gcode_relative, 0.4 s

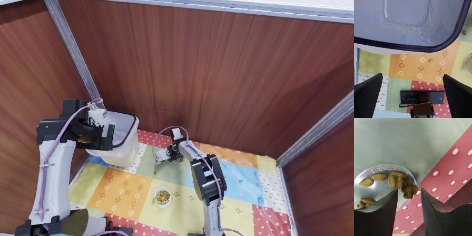R 432 -43 23, 23 29 -93, 81 47 35, 33. L 273 270 312, 49 -1 -87, -2 -100 0, 87. Camera -45 -56 871, 67 2 -74, 7 -100 3

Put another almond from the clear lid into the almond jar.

T1 G91 G1 X-0.1 Y0.3 Z0.0 A0.2 B0.1 C-0.1 S0.0
